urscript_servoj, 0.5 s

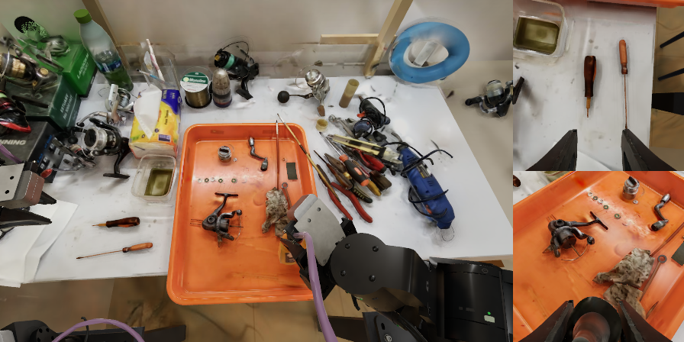R joints 68 56 27 -14 20 15, 158 -66 141, 57 51 -65, 69 -73 3, 29. L joints 28 88 64 -80 27 117, 218 341 155, 4 -49 -87, -100 -9 1, 29. Camera 55 13 567, 47 -5 -88, -6 -100 3
servoj([1.1893, 0.9822, 0.4646, -0.2428, 0.3422, 0.2685]) # right
rq_move(173) # right
servoj([0.4937, 1.5275, 1.1225, -1.3963, 0.4701, 2.0351]) # left
rq_move(171) # left

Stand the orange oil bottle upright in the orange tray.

servoj([1.2298, 1.0619, 0.3564, 0.0288, 0.3632, 0.2687]) # right
rq_move(192) # right
rq_move(170) # left
